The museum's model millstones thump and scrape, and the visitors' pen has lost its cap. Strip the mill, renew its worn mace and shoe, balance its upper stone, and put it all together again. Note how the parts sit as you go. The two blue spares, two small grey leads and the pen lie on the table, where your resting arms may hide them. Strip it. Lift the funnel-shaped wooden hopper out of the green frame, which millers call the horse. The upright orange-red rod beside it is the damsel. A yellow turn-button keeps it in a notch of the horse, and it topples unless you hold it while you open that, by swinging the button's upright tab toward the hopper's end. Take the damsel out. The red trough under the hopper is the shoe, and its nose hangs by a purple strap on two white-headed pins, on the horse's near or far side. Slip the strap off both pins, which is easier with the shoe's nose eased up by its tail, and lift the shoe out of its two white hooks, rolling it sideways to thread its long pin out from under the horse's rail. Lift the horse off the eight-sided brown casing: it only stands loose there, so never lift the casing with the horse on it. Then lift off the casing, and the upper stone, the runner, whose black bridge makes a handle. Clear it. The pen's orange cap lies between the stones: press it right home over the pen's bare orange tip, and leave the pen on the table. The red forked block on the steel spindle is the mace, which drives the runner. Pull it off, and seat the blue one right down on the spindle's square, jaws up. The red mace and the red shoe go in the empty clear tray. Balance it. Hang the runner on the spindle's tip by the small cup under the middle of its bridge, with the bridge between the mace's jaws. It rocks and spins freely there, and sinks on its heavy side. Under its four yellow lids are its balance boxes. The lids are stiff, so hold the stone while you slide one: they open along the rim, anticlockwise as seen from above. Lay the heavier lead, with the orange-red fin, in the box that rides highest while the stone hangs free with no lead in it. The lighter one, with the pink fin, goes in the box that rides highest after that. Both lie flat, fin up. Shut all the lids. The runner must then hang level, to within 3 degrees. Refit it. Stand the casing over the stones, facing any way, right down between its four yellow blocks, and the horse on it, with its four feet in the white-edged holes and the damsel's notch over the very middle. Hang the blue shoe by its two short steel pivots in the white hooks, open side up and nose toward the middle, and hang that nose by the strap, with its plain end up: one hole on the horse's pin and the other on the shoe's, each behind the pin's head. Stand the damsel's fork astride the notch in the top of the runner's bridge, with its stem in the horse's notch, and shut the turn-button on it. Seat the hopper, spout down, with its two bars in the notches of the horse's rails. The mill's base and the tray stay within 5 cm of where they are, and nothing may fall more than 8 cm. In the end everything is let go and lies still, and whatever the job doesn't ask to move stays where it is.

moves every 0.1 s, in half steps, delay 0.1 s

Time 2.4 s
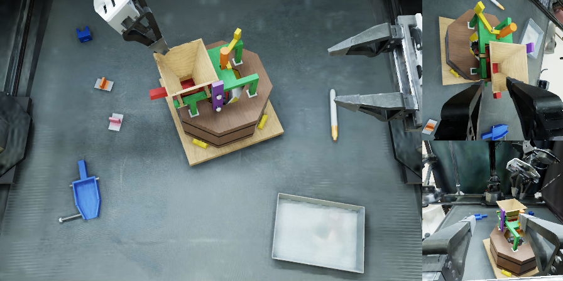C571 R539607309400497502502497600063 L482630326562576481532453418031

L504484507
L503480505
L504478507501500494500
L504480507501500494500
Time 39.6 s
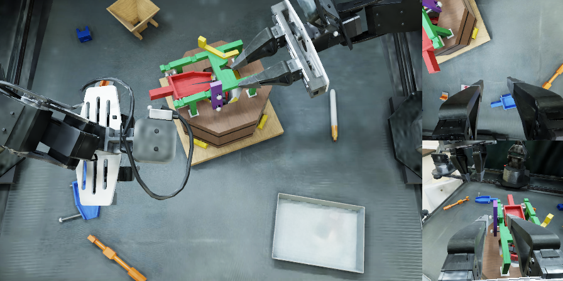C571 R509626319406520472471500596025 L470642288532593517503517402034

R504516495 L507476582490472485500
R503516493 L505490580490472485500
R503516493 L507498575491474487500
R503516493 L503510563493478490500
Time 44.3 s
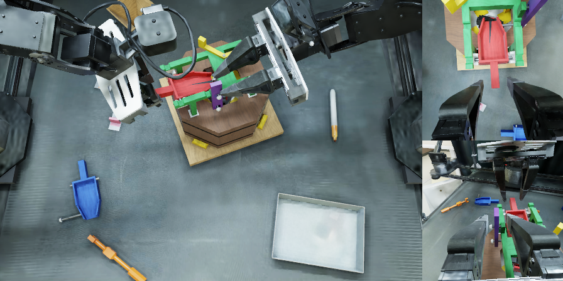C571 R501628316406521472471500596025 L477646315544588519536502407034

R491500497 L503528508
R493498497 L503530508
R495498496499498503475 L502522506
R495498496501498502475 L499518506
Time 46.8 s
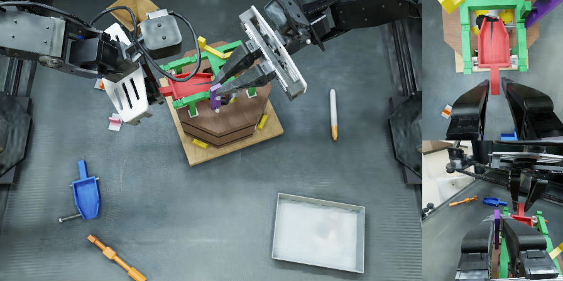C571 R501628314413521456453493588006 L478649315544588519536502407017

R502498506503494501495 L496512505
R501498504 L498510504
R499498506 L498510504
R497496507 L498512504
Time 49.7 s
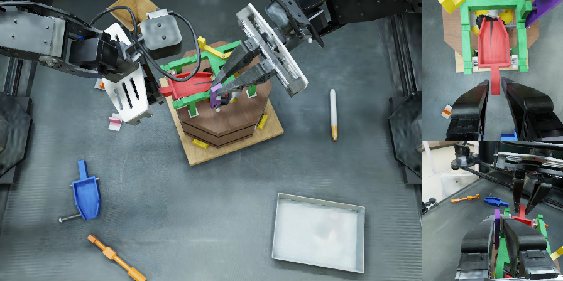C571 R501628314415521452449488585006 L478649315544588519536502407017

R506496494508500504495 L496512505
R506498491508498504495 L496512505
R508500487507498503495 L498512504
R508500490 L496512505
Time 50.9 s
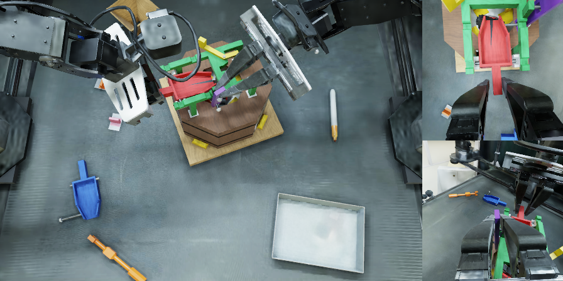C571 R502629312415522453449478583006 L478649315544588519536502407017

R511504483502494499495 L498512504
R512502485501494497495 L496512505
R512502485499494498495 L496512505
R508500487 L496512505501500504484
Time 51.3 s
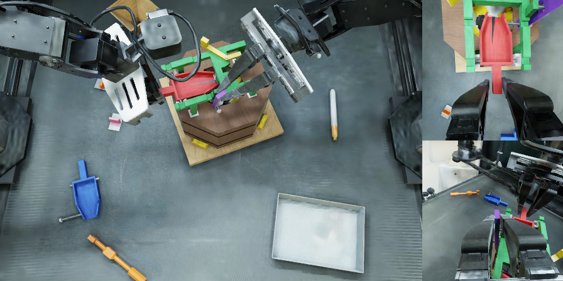C571 R503629311416523452447476581006 L478649315544588519536501407017

R507498488 L496512505501500504484
R508500490 L496512505501500504488
R508502490 L497512507501498504488
R508500490 L497510507501498504488
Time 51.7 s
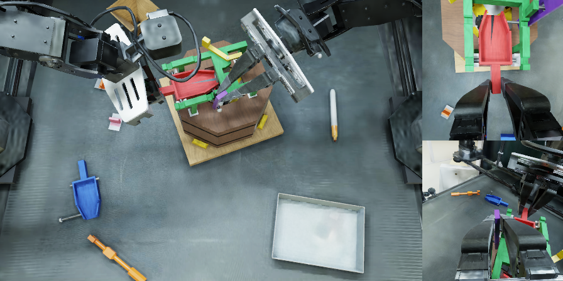C571 R503629311416523451447476581006 L478649315544588518536502407012

R508500490 L496512505
R508502490 L497512507
R508502490 L497512507
R508502490 L497510507
R506500491 L497512507
R507502488 L496512505
R507502488 L496510505
R507502488 L496510505
R507502488 L498510504
R507500488 L496510505
R507502488 L496510505
R508504490 L496510505
R507502488 L496510505
R505504489 L496510505
R505502489 L496510505
R505502489 L496508505
R505502489 L497506507
R505504489 L496508505
R505502489 L496506505
R505502489 L497506507
R507502488 L496508505
R505502489 L496506505
R507504488 L496506505
R505500489 L496506505
R505502489 L497506507
R502500499496502498495 L501504509494500502490
R501500504491508497495 L504502509489502502490
R498498508489510498495 L505502511488500503490
R498498511489510498495 L505502511492498503490
R496498512486512497495 L504500509
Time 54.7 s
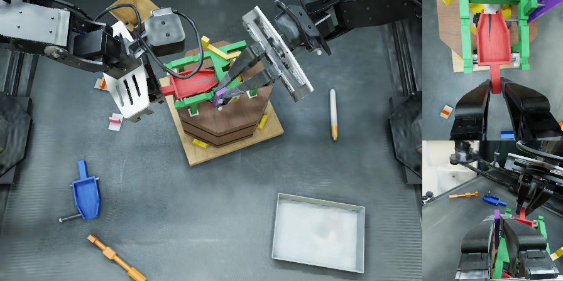C571 R503628312414522454450480584005 L478650315543589514534498406012

R498500511489510498495 L506500508
R498500511489510498495 L506498508
R497502517486512497495 L507498507
R497500517490510499495 L504498507
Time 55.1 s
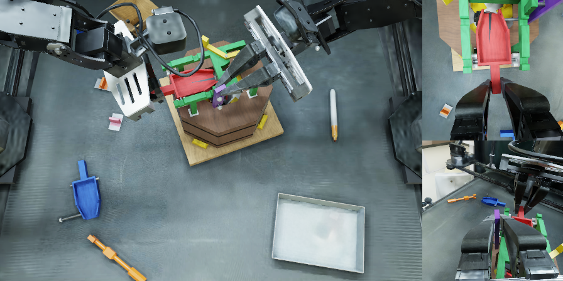C571 R502628314412519457454486588005 L478650315542590513535497406011

R498502511494508499495 L507496507
R498504511497506499495 L504498507
R499504510 L506496506
R498502508 L507496507
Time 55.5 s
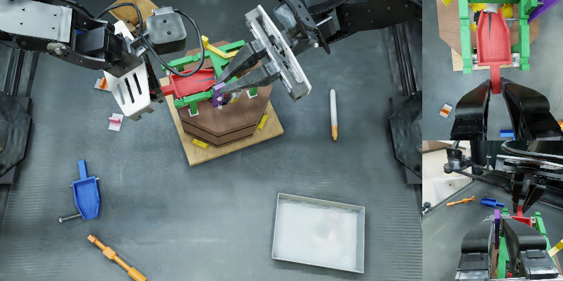C571 R502628314411518459457489589005 L478650316542590513535497406011

R500502507 L506496506
R498504508 L506496506
R498504508 L507496507
R498502508 L506496506
R498502508 L507496507
R498500508 L506496508
R500504507 L507496507
R501502504 L506496506
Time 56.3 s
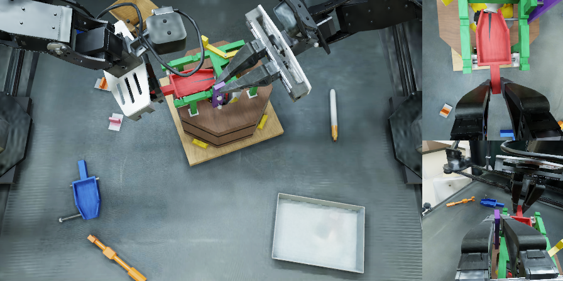C571 R502628314410518459457490590006 L478650316541590513535497406011

R501502504 L507496503
R499502503 L508496504
R499504503 L508496504
R501504504 L508496504
R501504504 L508496504
R499502506 L508496504
R501502504 L508496504
R501504504 L507496503
R501502504 L509494503
R499502506 L508494504
R501504504 L508496504
R501502504 L508494504
R501504504 L508496504
R498500501504500502495 L508494504499500496514
R497496499508500504495 L508496504501500497506
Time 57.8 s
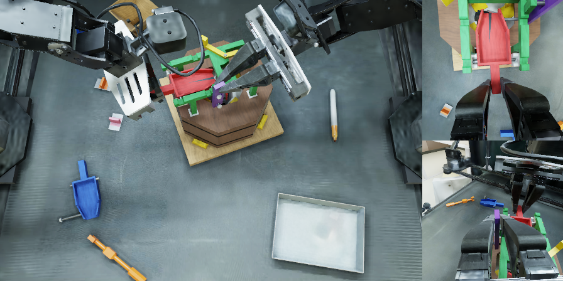C571 R502628315410518459457489590006 L478650316541590513535497406012

R497494499509500506495 L508494504
R496492498509502506495 L506494498
R499494496511500505495 L506494498
R501496494511500505495 L506492498
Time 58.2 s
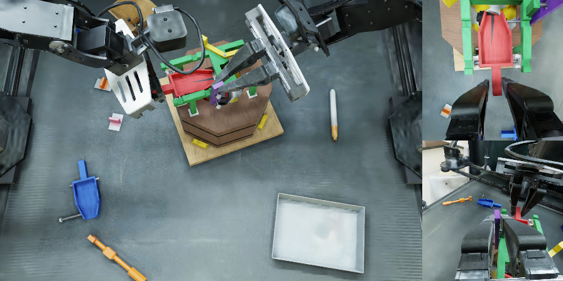C571 R501628314410517460458484589006 L478650317541590514536498407017

R503496493511498505495 L507494496
R502496492511498505495 L508492497
R501494494508500504495 L506494498
R502496496 L508492497
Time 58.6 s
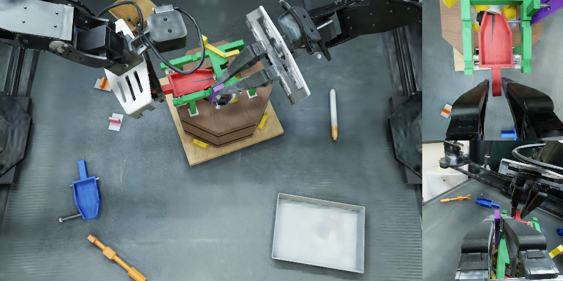C571 R502628313410518461457477588006 L478650317541590514536498407017

R502494499 L507494496
R502496499 L506494498
R500496500 L506494498
R500496500 L506494498
R500496500 L506494498
L508492497
R500496500 L506494498
R500496500 L506494498
L505496497
R499496498 L504496499
L503496498
L503496498
L505496497
L505496497
L503496498
L505496497
L503496498
L505496497
L503496498
L503496498
L503496498
L503496498
L503496498
R502502499502498499495 L503496498
R503504498 L503496498
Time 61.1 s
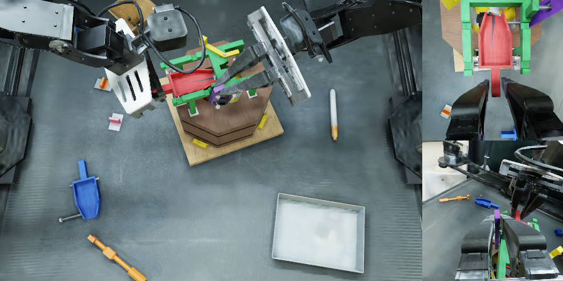C571 R502627313409517461458476587006 L478650317542590514536498407017

R502504496503498498495 L503496498
R501504494 L503496498
R501504494504498499495 L503496498
R503502493 L503496498
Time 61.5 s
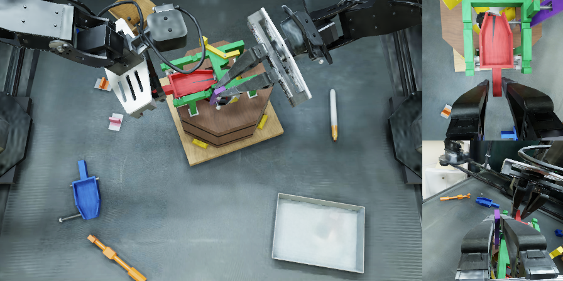C571 R502628312410518461457474587006 L478650317542590514536498407017

R503502493503496501495 L503496498
R504502492 L503496498
R504504492499494498495 L503496498
R506504491499494498495 L503496498
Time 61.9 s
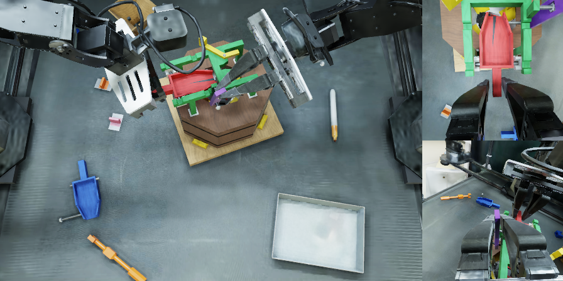C571 R502628312410518460456473586006 L478650317542590514536498407017

R506506491498494497495 L503496498
R504504492 L503496498
R502502496 L503496498499502498483
L503496498499502498483
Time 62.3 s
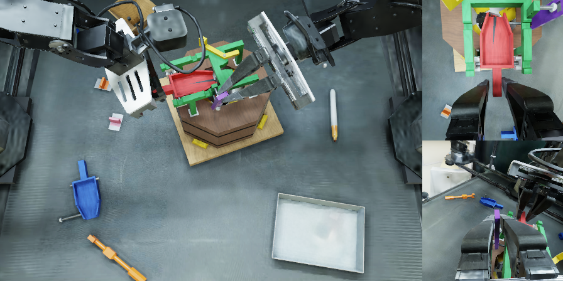C571 R503628310412519457454473584006 L478650317542590513535498407014

L503498501499500498489
R501504502 L503498501499500498490
L503498501501500497490
R501504502
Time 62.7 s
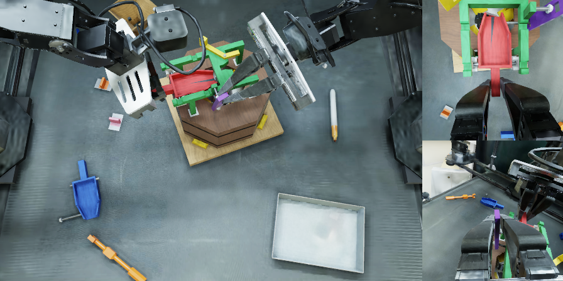C571 R503628310412519457453474584006 L479650316542590513535497406011

R501504502
R501504502
R501504502
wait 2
R501504502
hold
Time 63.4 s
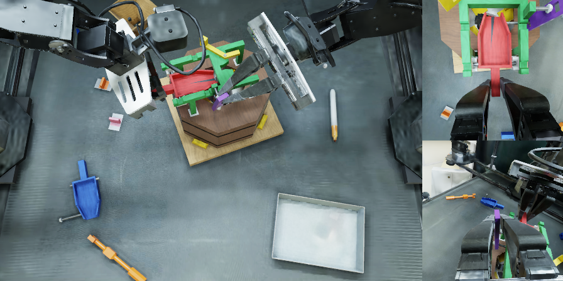C571 R503628310412519457453474584006 L479650316543590513534497406011

hold
R502502499 L496502498498500501490
R502500499502498499495 L493506497
R502500496 L492506496
R502498496504498502495 L492506496498500504490
R502500496 L492504496
R503500493506498501495 L492506498
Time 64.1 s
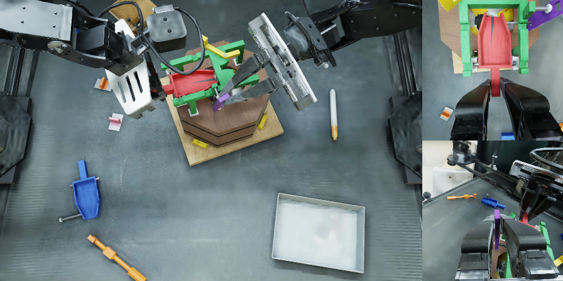C571 R504628309412519456452474584006 L479650316543589513534497406011

R503500491503496501495 L492506498
R505500489 L493506497
R507500488500494500495 L493506497
R507498488499494498495 L494504499
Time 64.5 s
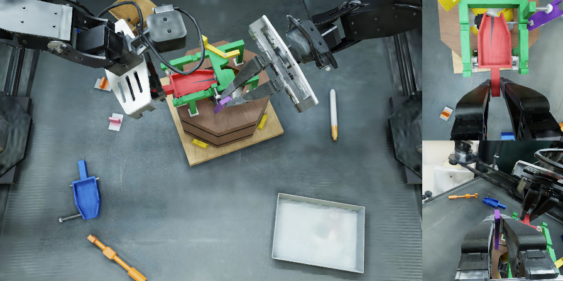C571 R504628308413519455451473583006 L479650316543589513534497406011

R505498489 L494506499
R503498493 L493506497
R501496497 L494504499
L493506497
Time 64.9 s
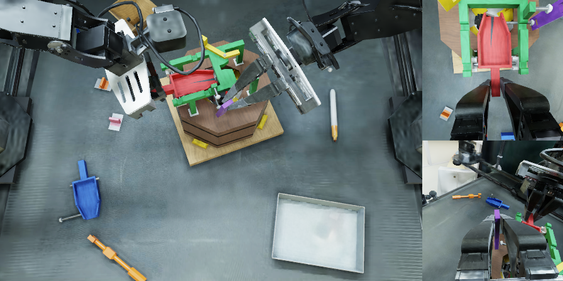C571 R505628307414520453449474582006 L479650316543589513534497406011

R501496497 L493506497
R501496497 L493506497
R501496497 L494504499
R499494498 L492506498
R499494498 L493506497
L493506497
L493504497
R501496497 L493506497
R499496498 L493506497
L493504497
L493506497
L493504497
L493504497
L494506499
L493506497
L493504497
L493504497
L493506497
R499496503 L494506499
L493504497
L493504497
L493506497
L493506497
R512504485 L493504497
R522506468501500502495 L493504497
R533496463505504489495 L493506497
R539482469507508474495 L493504497
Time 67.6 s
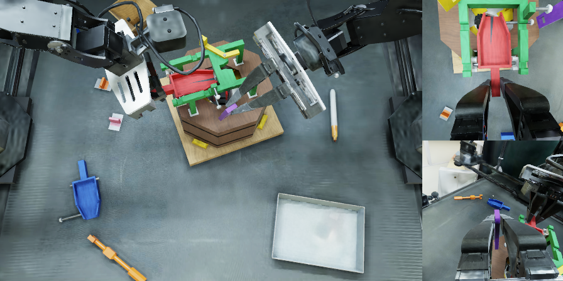C571 R507627304414520453449473582005 L479650316543589513534497406011

R542480484510514465495 L493506497
R540486495515514461495 L494506499
R536502500518514462495 L498498497502502511490
R534514501518514462495 L499492496504504521490
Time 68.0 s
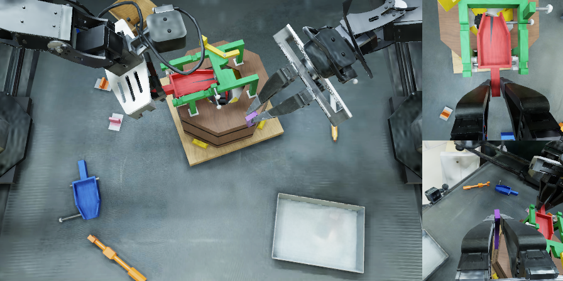C571 R514625300417541461451482585005 L478650316543590513534497406011

R533530499518512462495 L503490493505504526490
R533538502518512462495 L500490493506504527490
R531550503519512461495 L499490491509506525490
R533556502518512462495 L497490492511506524490
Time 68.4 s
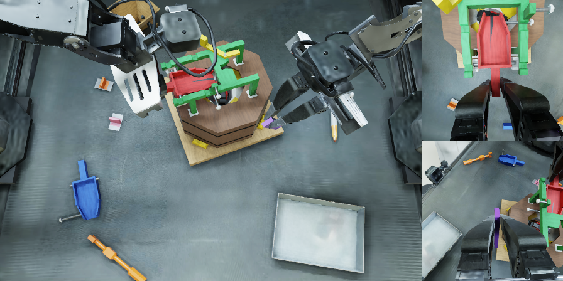C571 R521630300428564472455489589005 L478648317531594516534505406011

R534560501518512462495 L497488492513506523490
R533562499517512460495 L498488494514506522490
R532562501516510458495 L498488494516506521490
R532564501516510458495 L497486495518506519490
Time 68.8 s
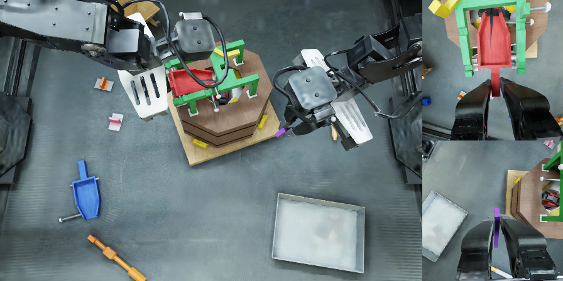C571 R528640300444581483461492592005 L477647317520595522529516406011

R532564501516512458495 L495484496518508519490
R533564499514512460495 L494480499519508518490
R536564500514512460495 L494486499513506513490
R535562498514512460495 L496492498507504507490
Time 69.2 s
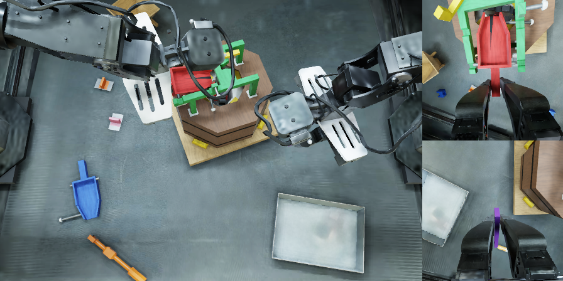C571 R535650299466594494468495595005 L476644318512594532524528407011

R537564497514512457495 L498496497
R535562498513510458495 L497498495
R536562500513512458495 L498500494
R538564499513512458495 L497500495
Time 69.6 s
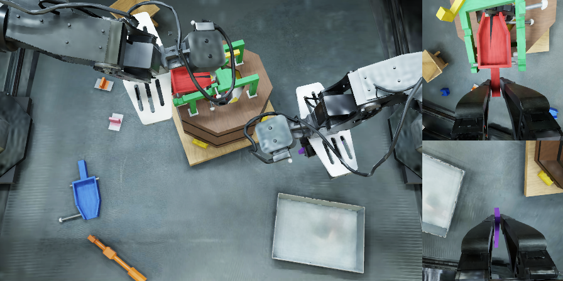C571 R542661299491600503475495597005 L476644318512594533524530408011

R532564501509508467495 L498500494
R524558501507504478495 L498498494
R518552502504504485495 L498500494
R517546501504502488495 L497498495
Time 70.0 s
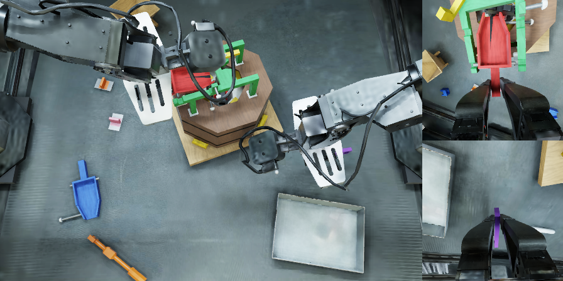C571 R546670299509599507480495598005 L476644318511594533524530408011

R519540504504500488495 L497498495
R517532503503500491495 L498498497
R514528503503500493495 L498498494
R509526503 L497498495
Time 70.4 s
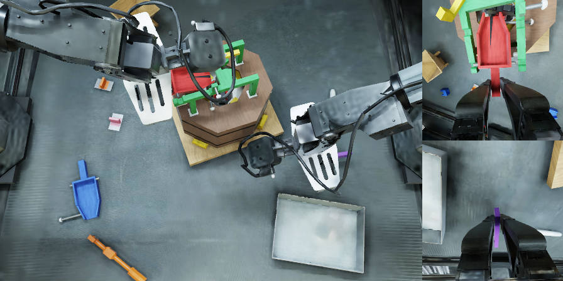C571 R548675299514599508482494598005 L476644318511594533523530408011

R509526503 L497498495
R508528502 L498498497
R508528502 L498498494
R509522503 L498498494
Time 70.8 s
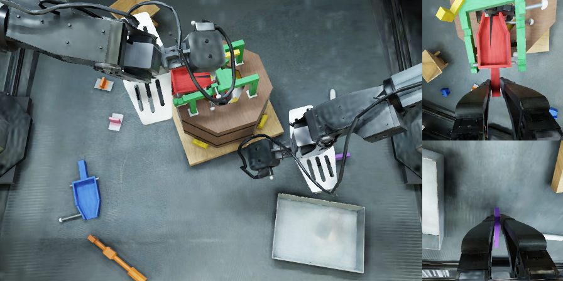C571 R548678299515599508482494598005 L476644318511594533523530408011

R509514503 L498498497
R511510502 L497498495
R509510503 L497498495
R509510503 L497498495
R509510503 L497498495
R509508503 L498498497
R509508503 L498498494
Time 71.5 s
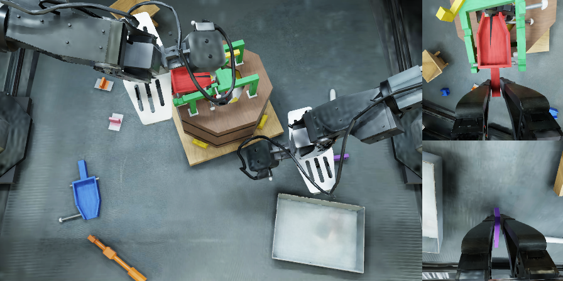C571 R548679299515599509482494598005 L476644318511594533523530408011

R507508503 L497498495
R506506501 L498498494
R506506501 L497498495
R507506503 L498498494
R507506503 L499498496
R507506503 L498498494
R507506503 L498498494
R507506503 L497498495
R506504501 L498498497
R503502501 L498498494
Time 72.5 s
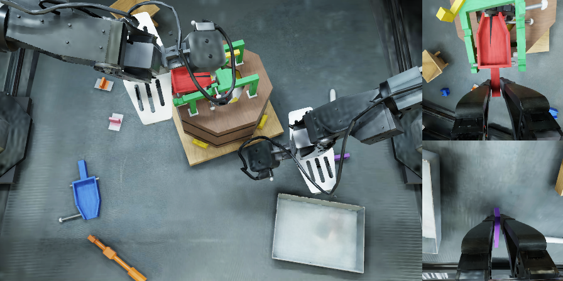C571 R548680299516598509482494598005 L476644318512594533523530408011

R506504501 L498498494
R506504501 L498498494
R506504501 L497498495
R504502502 L497500495
R503502501 L498500494
R503504501 L498500497
R503502501 L498500497
R506504501 L498500497
R504504502500500500521 L489494495513506506490
R503502501502500499521 L482488495524510508490
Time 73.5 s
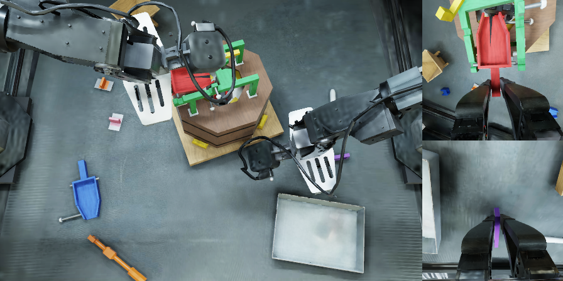C571 R549680299516598509482494598007 L476643318511593534523531408011

R503502501502500499516 L478484493532512508490
R504502502 L478482496535510506490
L482484505537508504490
L486484512538508503490
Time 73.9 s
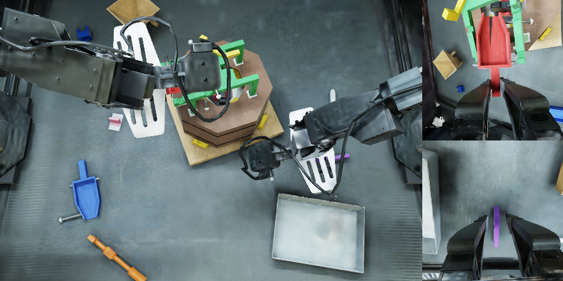C571 R549680299516598509482494598025 L474642319511586550516548414011

R491474501501500504500 L488480518535508503490
R481446501500500507500 L487478521533506502490
R476442499501500509500 L489484517524504501490
R483436514501506519537 L488476518517502501490
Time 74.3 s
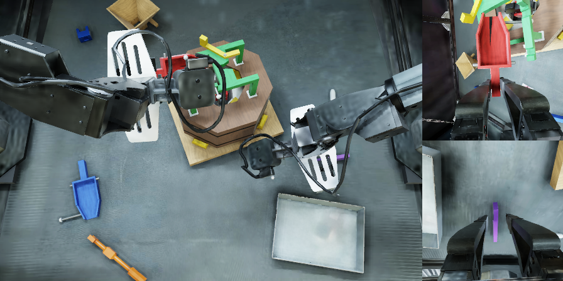C571 R548676299515598510482493598025 L473639322514575565511564424011

R494430528500512529537 L487468523513500498490
R502444528499512524524 L484470520511500498490
R502446535499514527505 L488460515500498493490
R502442539499516534500 L492446510491496487490
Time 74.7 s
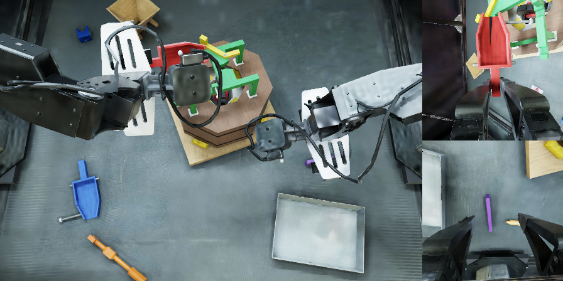C571 R547666302502600509488491599061 L473635325516570569512568428011

R498432544498518540500 L512440492481498486490
R498434544499516539500 L534444472474502486490
R500452536500514529500 L535460470479502490490
R499460532501512526500 L542480462482504495490
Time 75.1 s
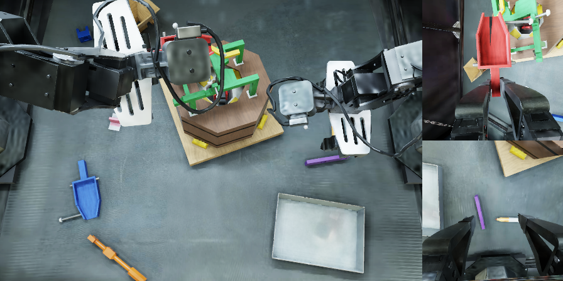C571 R547655309482598509498490600061 L476626322523576561516559421011

R500462529499512524500 L552496456482506498490
R499458532499512527500 L561500447482510498490
R498470526499510520500 L546500460487508499490
R498468526499510520500 L543512460487508499490
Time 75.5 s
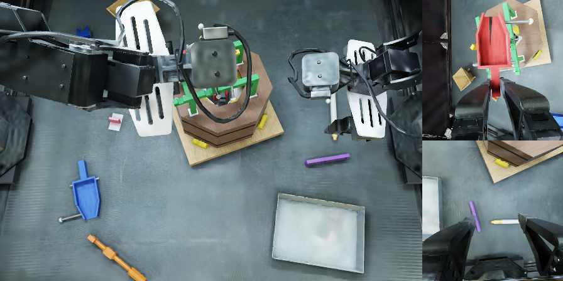C571 R548647313467594510506491599061 L485624314527581552514550415011

R499466527500510522500 L548528456487508499490
R499456532499512524500 L556538446484510498490
R498470526501508519500 L541528461489508498490
R498470523499508517500 L538530460489508498490
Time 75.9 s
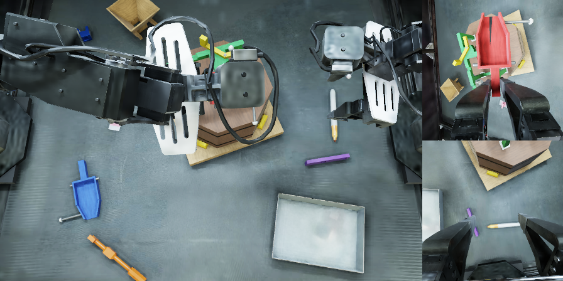C571 R548640317456589512513493599061 L494629307530584544510543410011

R499466524499510520500 L543536457487508499490
R501458531498512526500 L552544451484510498490
R498472523498508518500 L538530463489508498490
R497488514499506510500 L538532463489508498490
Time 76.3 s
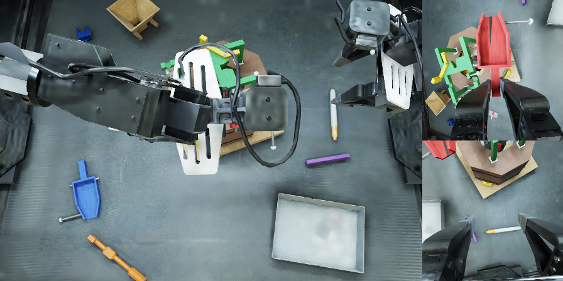C571 R549634321445582514519496598061 L502636300533587537507537407011

R496500505 L542534455486508497490
R498504504 L551544450484510498490
R497504502 L535528462489508498490
R497504502 L537528461489508498490
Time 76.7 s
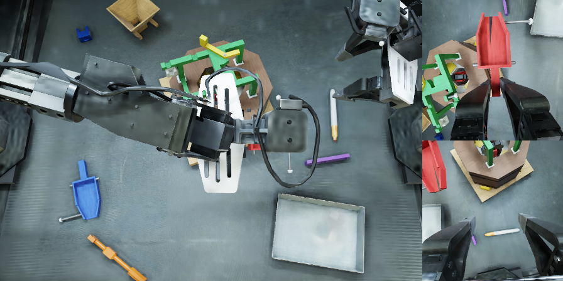C571 R549632322443581515520496598061 L509643294535589529503530405011

R495504503 L543532457486508497490
R495504503 L551542450485510496490
R495504503 L535528462489508498490
R495504503 L537526461489508498490
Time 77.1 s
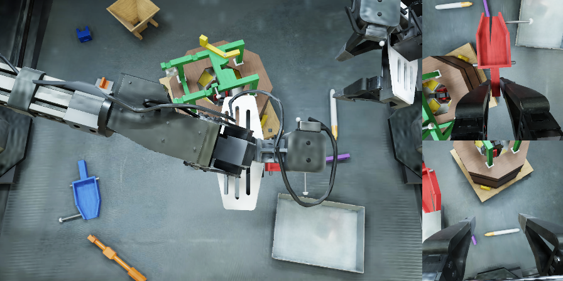C571 R549632322443581515520496598061 L517650287538590521499523403011

R497504502 L543530457486510497490
R497504502 L551538450485510496490
R497504502 L538524463488508496490
R497504502 L539522465488508496490
